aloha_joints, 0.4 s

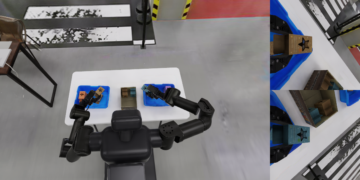R joints -72 -72 94 -119 -54 30 -7, 493 -207 167, 62 35 -70, 73 -58 35, 50. L joints 7 31 1 -125 -8 46 -38, 486 267 154, 71 -32 -63, -59 -75 -29, 50. Camera -140 -38 1397, 46 -3 -89, -5 -100 1
[0.127, 0.535, 0.026, -2.174, -0.146, 0.803, -0.670, 0.48, -1.256, -1.253, 1.643, -2.083, -0.949, 0.532, -0.117, 0.48]

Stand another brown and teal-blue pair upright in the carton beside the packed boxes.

[0.140, 0.655, -0.057, -2.193, -0.243, 0.699, -0.663, 0.44, -1.333, -1.153, 1.576, -2.225, -0.757, 0.873, -0.001, 0.44]
